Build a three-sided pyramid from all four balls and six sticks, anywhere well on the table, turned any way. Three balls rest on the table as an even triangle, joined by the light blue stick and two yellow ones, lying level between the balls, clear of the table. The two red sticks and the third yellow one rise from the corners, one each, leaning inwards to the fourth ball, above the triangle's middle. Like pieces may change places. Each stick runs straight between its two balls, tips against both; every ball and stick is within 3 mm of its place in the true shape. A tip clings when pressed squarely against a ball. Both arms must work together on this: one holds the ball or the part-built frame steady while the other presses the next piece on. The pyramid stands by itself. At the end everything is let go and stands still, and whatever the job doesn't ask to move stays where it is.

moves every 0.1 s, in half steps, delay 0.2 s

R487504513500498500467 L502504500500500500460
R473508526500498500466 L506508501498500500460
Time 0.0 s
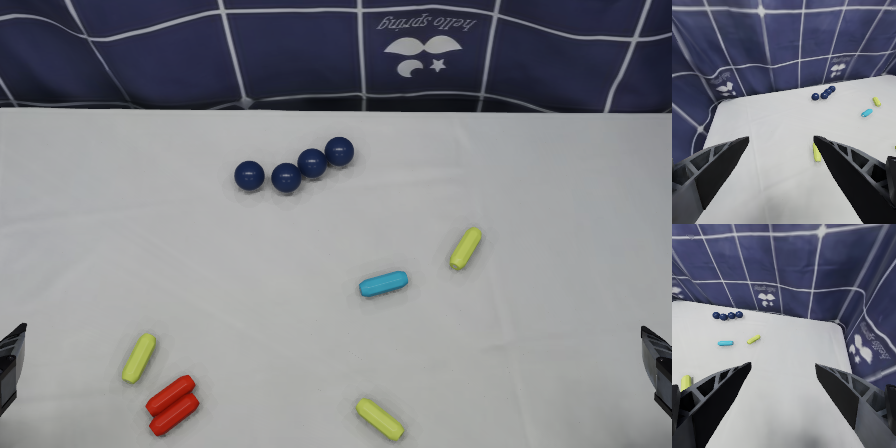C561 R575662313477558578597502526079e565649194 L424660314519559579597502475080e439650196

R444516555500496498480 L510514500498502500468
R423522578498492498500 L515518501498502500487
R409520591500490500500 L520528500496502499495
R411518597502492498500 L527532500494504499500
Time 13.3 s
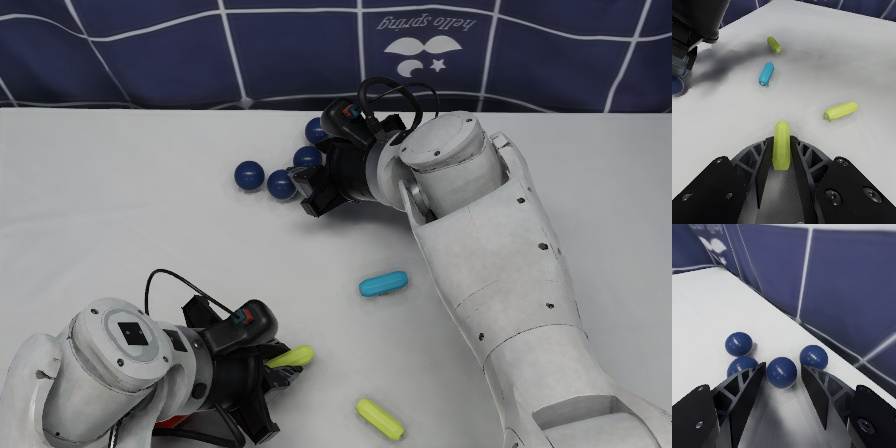C561 R492700380443565550565500576043e542635274 L488697317553579530550500413018e439655221

R500502500500500500487
R500502500500500500487
R500502500500500500487
R500484498
R500466498
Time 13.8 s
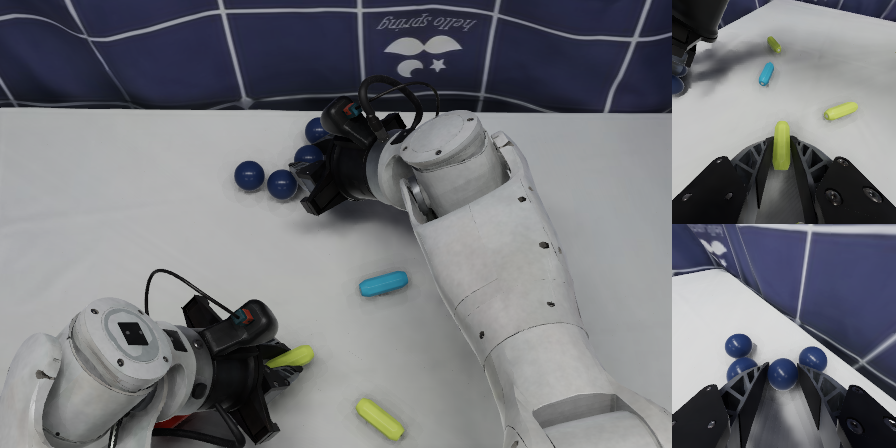C561 R491699380442564550565500576034e543635273 L488697317553579530550500413018e439655221

R505458468502486502490
R511464436500474502490
R525490400500464500490
R528508377502454500490
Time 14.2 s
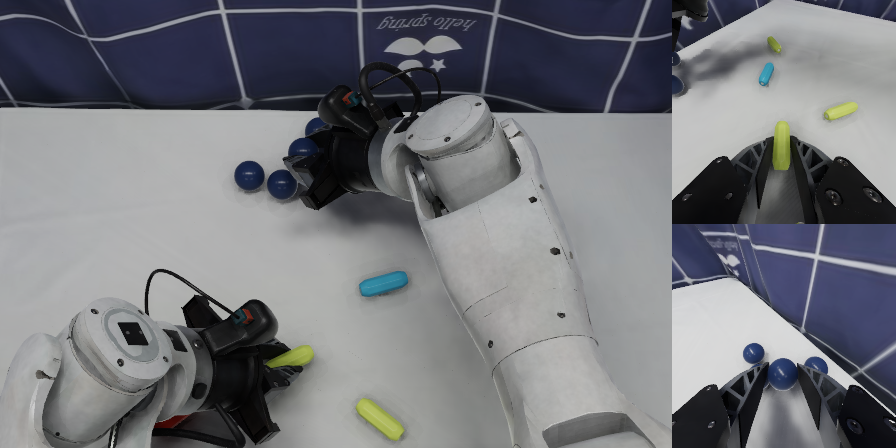C561 R491690374436563544557501582034e547640269 L488697317553579530550500413018e439655221

R533520368500450498490
R533518368500450498490
R531512368500452500490
R530514366500452500490
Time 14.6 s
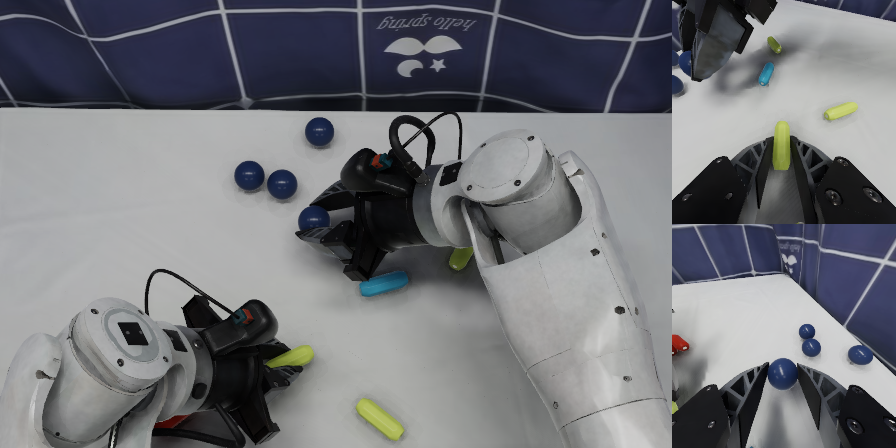C561 R494690348424562519524500597034e559646259 L488697317553579530550500413018e439655221

R526524392500460500490
R521532418500470500490
R511536455500484498490e533494493
R505540485e528490504
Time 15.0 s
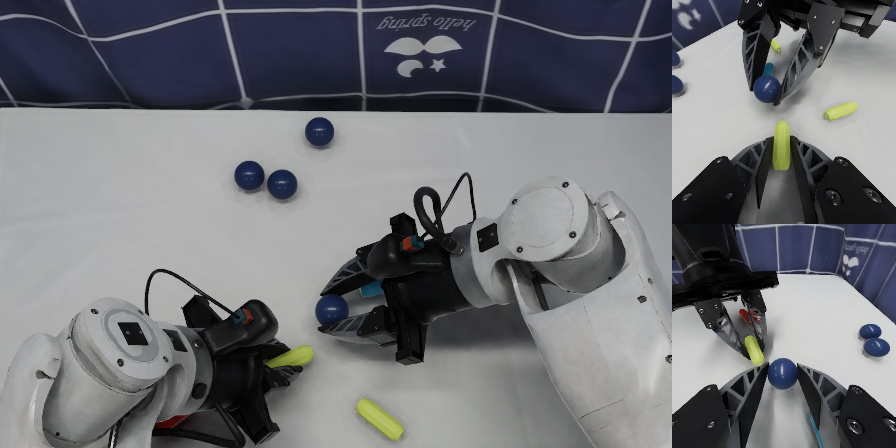C561 R498694326421561496495500600034e567648253 L488697317553579530550500413018e439655221

R513528501
R509508502
hold
hold
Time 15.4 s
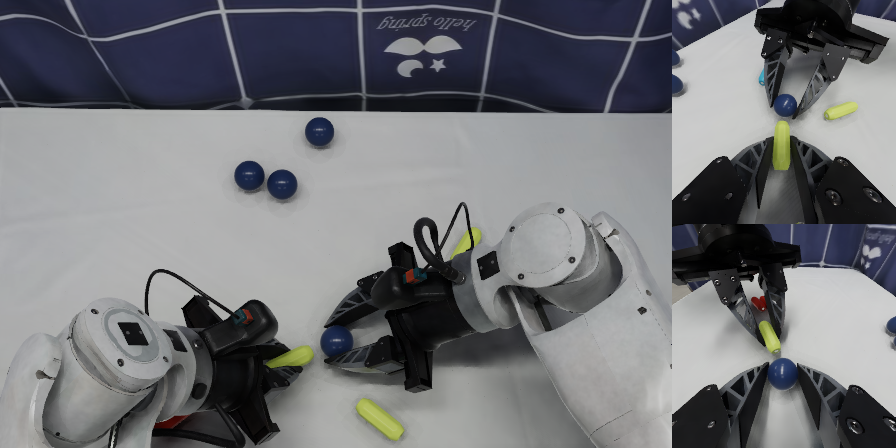C561 R499699323422562494493500600034e570647252 L488697317553579530550500413018e439655221

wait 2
L508502500
L515504503
L517504502
L513502505
L511502504
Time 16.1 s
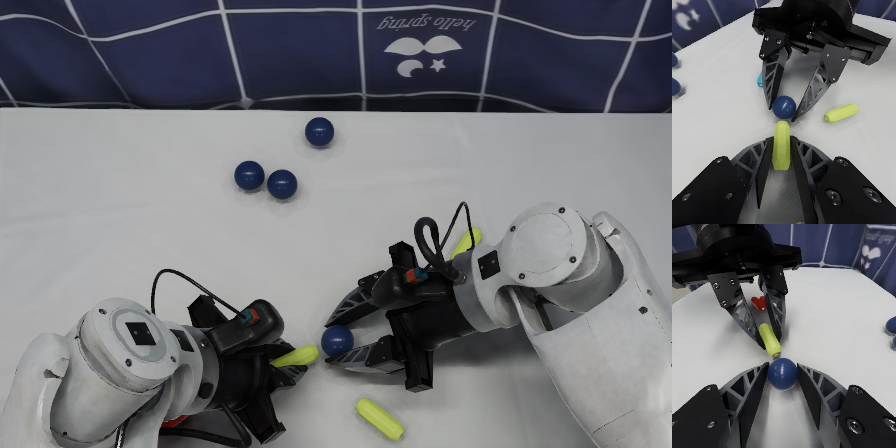C561 R499699323422562494493500600034e570647252 L489698318553579531550500413018e440656222

L506500501
hold
hold
hold
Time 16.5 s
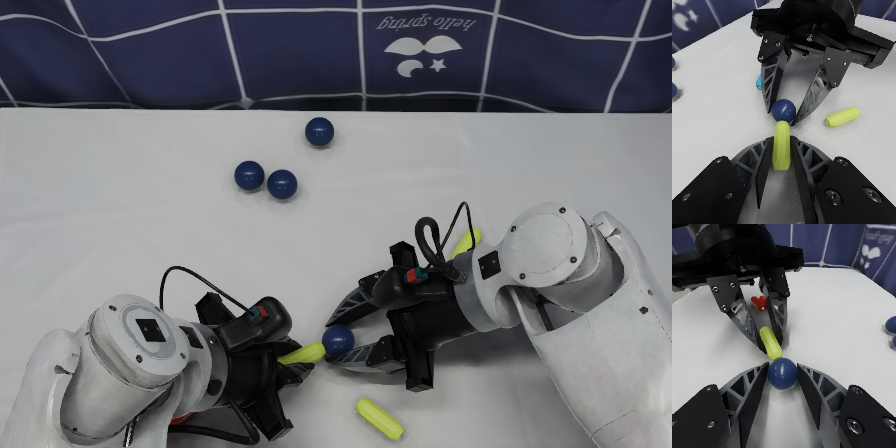C561 R499699323422562494493500600034e571647252 L491698318553579530550500413018e440656222

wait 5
L500500498500500500514
L500500498500500500512
L500500500500500500508
hold
hold
